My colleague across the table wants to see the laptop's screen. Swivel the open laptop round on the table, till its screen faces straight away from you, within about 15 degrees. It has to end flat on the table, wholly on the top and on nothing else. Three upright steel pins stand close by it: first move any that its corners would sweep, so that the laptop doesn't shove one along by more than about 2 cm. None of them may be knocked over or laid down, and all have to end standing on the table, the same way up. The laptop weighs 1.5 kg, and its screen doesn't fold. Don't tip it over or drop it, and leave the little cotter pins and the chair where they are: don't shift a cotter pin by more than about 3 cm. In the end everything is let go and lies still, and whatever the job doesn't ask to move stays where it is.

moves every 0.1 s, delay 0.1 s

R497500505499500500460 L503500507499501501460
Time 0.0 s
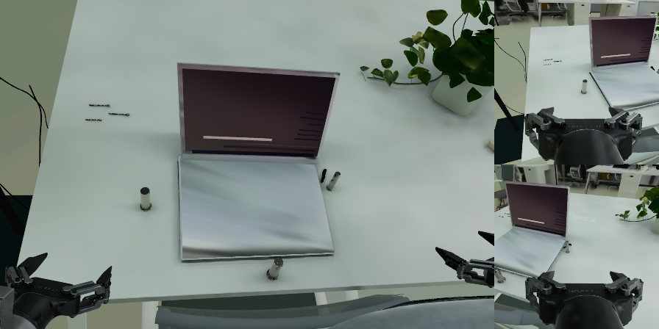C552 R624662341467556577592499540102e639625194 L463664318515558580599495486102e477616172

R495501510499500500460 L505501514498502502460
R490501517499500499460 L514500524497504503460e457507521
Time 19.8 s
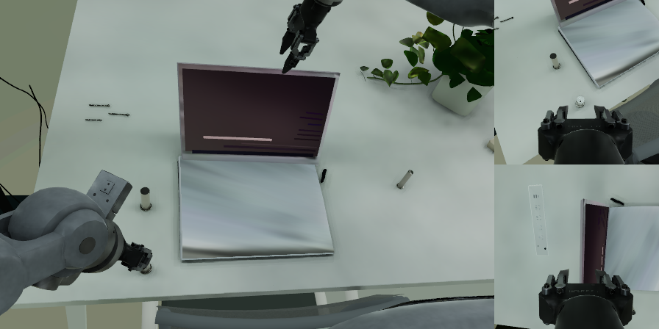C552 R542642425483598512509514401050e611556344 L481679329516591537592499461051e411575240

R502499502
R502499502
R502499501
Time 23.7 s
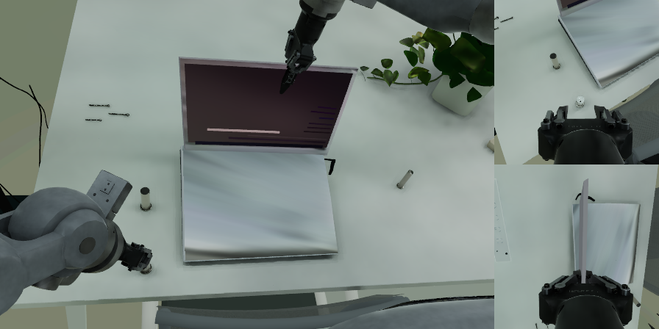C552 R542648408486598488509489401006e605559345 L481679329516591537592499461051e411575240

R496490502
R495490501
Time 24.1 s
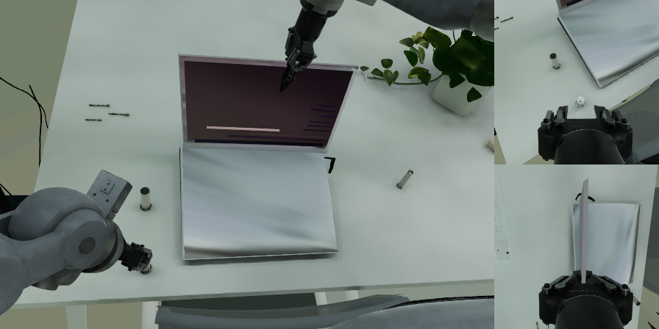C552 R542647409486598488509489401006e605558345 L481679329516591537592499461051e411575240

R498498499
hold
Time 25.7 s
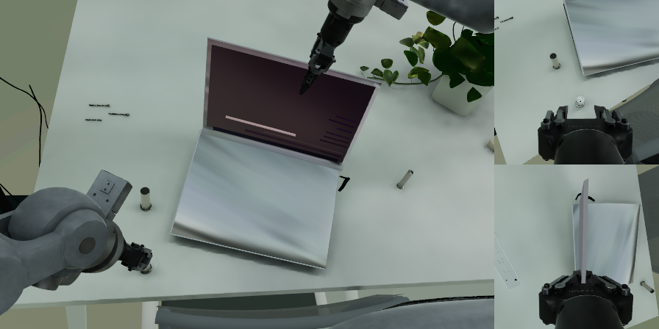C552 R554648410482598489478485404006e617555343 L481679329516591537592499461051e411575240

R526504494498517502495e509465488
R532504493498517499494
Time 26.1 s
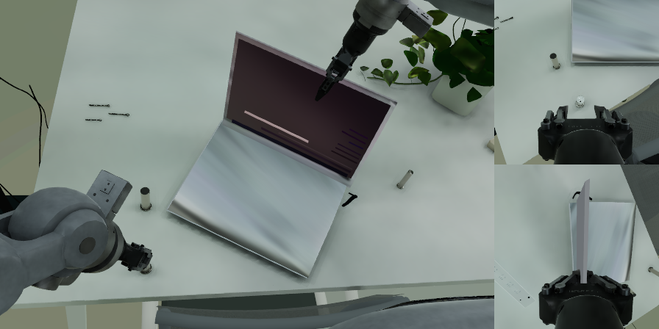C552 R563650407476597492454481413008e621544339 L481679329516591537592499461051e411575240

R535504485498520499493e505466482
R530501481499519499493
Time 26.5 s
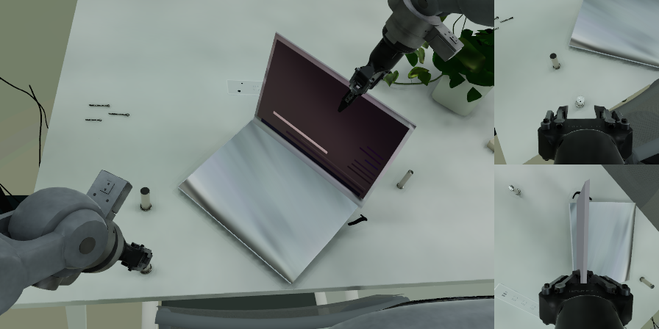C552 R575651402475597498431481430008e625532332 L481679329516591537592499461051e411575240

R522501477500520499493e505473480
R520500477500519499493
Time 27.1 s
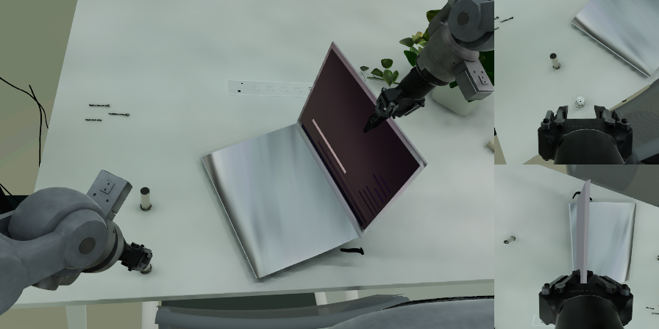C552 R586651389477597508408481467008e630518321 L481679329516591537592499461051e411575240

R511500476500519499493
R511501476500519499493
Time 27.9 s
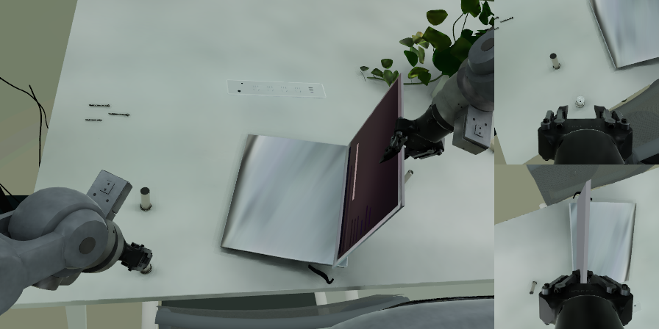C552 R590651370486597519405481524008e630507308 L481679329516591537592499461051e411575240

R492499481501518499493
R493499482501518498493e507501497
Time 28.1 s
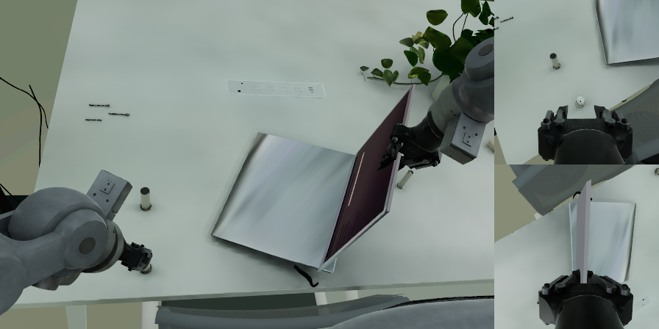C552 R588651365488597521410481538008e629505307 L481679329516591537592499461051e411575240

R491500484500518499493e511505501
R488501485500519501493
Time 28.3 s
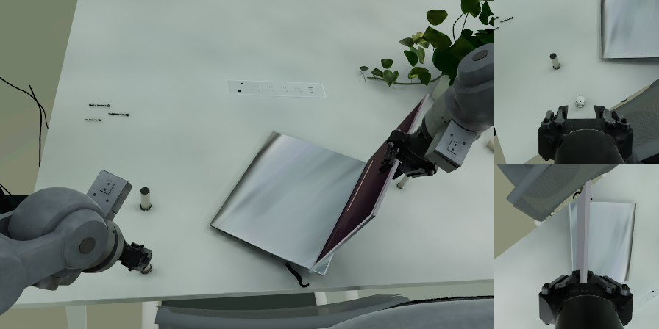C552 R587651361493597523416482551008e630505306 L481679329516591537592499461051e411575240

R485501486500518500493
R486501487501517498493
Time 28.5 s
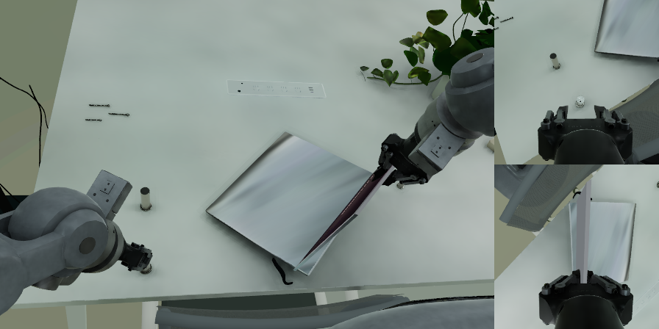C552 R584651358495597523425481563008e630505307 L481679329516591537592499461051e411575240

R485501490501518498493e499509513
R483501491501518499493e500511515
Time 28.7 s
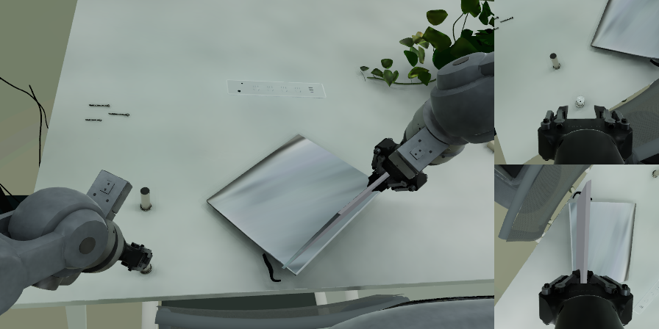C552 R581651354500597524434482573008e628506308 L481679329516591537592499461051e411575240

R480501493500518501493
R479500496501518500493
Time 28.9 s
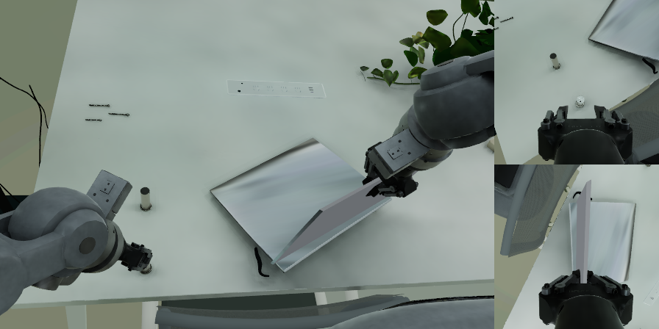C552 R578651351503597523446482582008e627508311 L481679329516591537592499461051e411575240

R479500501501518499493
R479500502501518499493e468499509
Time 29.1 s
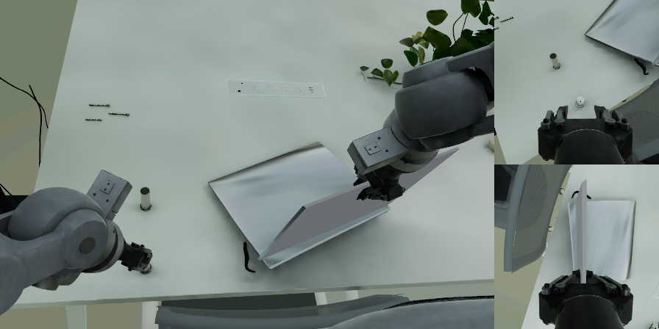C552 R574651349506597522458483589008e624509314 L481679329516591537592499461051e411575240

R482502504502515500493e460493501
R486502506502512499494
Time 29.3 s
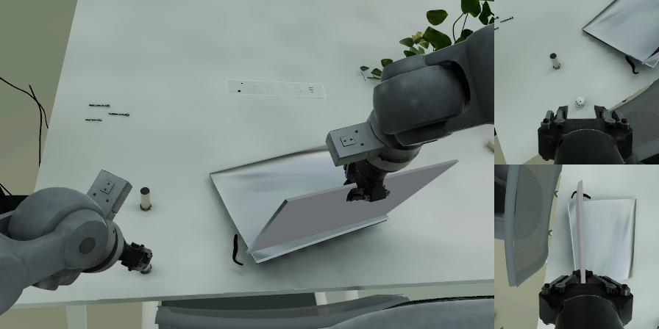C552 R569651348509597520471483594007e618509315 L481679329516591537592499461051e411575240

R494502508502508498494
R496502509502505499494e476496496
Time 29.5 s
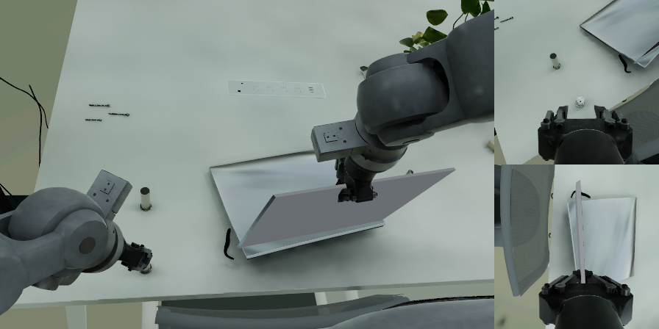C552 R566651348511597520478483596007e611508315 L481679329516591537592499461051e411575240

R500508504503502499494e479497497
R504511502504500499494
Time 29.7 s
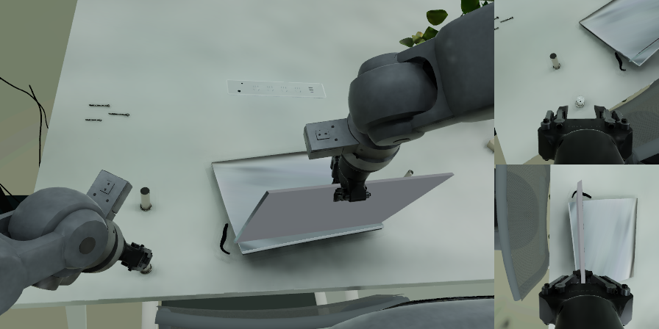C552 R564652348511597521482482597007e607507314 L481679329516591537592499461051e411575240

R507516497505500499494
R506518493504500500494
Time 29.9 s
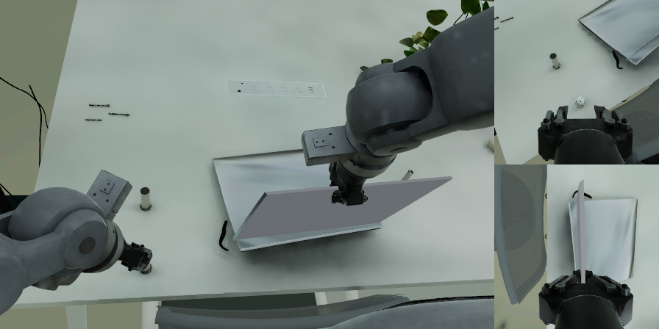C552 R565654348511597524482478596007e605507314 L481679329516591537592499461051e411575240

R505514494503499499494
R504512496503499499495e491504504
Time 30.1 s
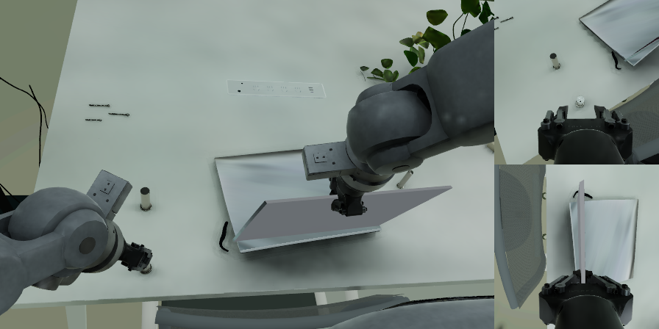C552 R565658347510596527483475595006e604509316 L481679329516591537592499461051e411575240

R505511497e492504504
R506510497502499499495
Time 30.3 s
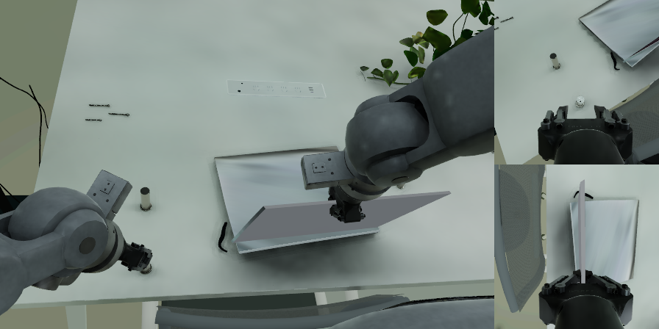C552 R565659346510595528482474595006e603509316 L481679329516591537592499461051e411575240

R505509498502500500495
R506508499
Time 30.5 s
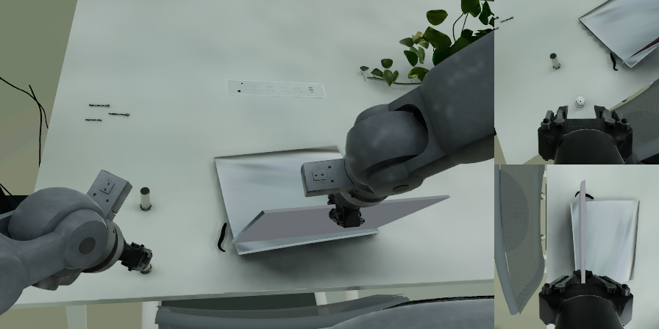C552 R565660345510595530482472594006e602510317 L481679329516591537592499461051e411575240

R506508500501500499495
R506509499502500499495
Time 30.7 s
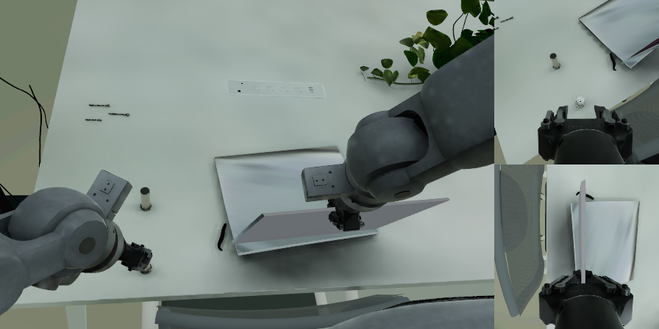C552 R565661345509595531482471594006e601510317 L481679329516591537592499461051e411575240

R506509499
R506507499e504508508
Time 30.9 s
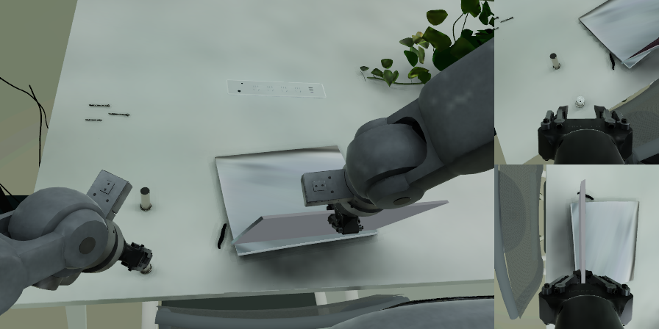C552 R565662344509594532483470594006e601511318 L481679329516591537592499461051e411575240

R507506500e505507508
R507505501
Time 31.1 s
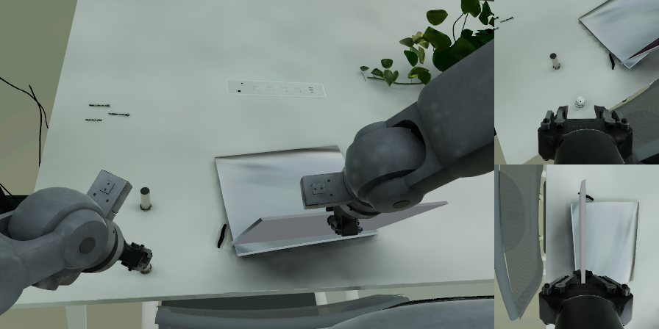C552 R565663344509594533482469594006e601512319 L481679329516591537592499461051e411575240

R507504501
R507504501
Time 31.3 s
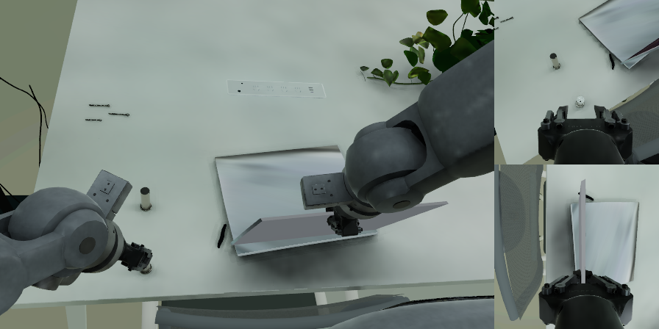C552 R565663344509594533482469594006e601512319 L481679329516591537592499461051e411575240

R507504501
R507505501
R507505501
R507504501
R507504501500500498540
R507504501500500498540
R506505499499500499533
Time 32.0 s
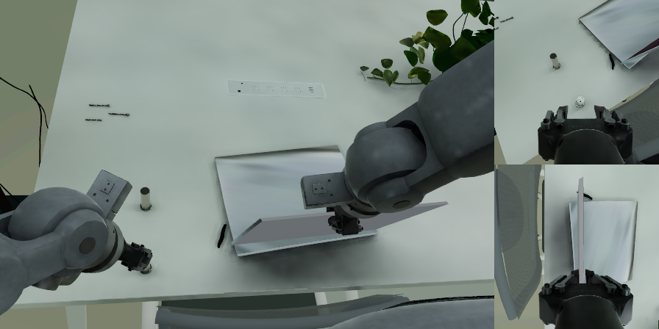C552 R565662345509594534482468593022e601512319 L481679329516591537592499461051e411575240

R505506496498500499514
R503505495
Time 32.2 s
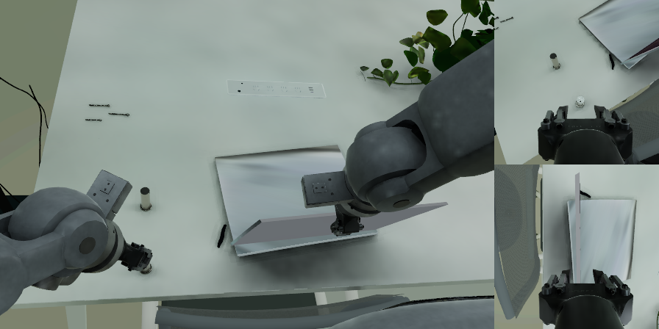C552 R566663346510594534482468593043e601512319 L481679329516591537592499461051e411575240

R502503497
R501501499
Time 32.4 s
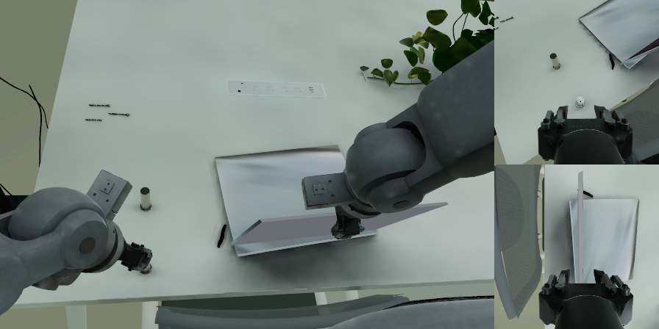C552 R566663345510594533482469593045e601512320 L481679329516591537592499461051e411575240

hold
R501493497
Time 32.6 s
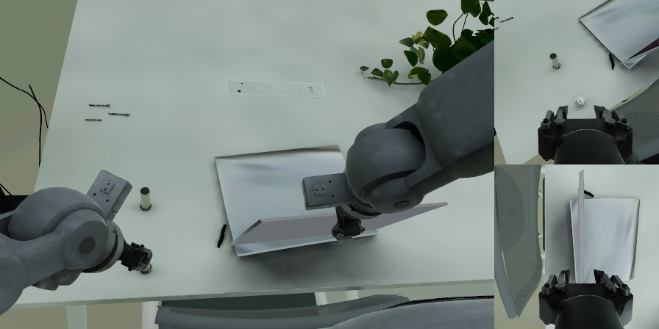C552 R566664345510594533482469593045e601512320 L481679329516591537592499461051e411575240

R501485495
R507468492501500499500
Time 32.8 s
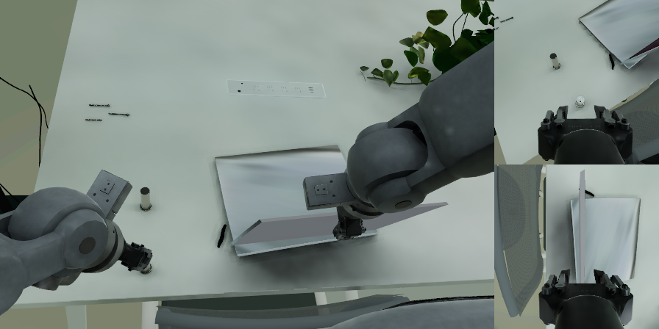C552 R567662344510594533482470594045e602511318 L481679329516591537592499461051e411575240

R513456489
R524453490501500498500
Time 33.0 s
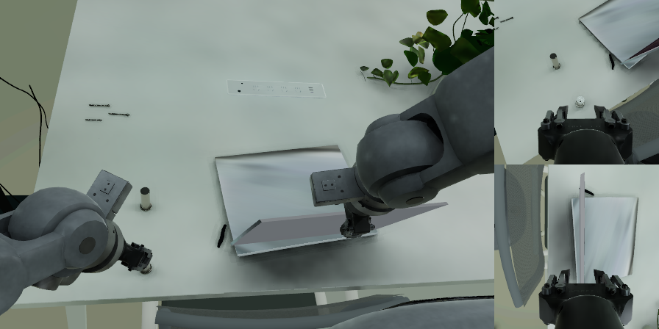C552 R569655342512594533482470594045e606506313 L481679329516591537592499461051e411575240

R533456493e529467442
R537467497501501498500e523475448
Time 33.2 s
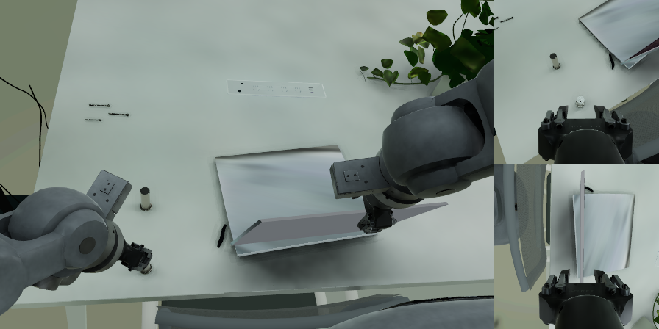C552 R574646340512594532481470594045e612500303 L481679329516591537592499461051e411575240

R536477501
R534483500501502499500
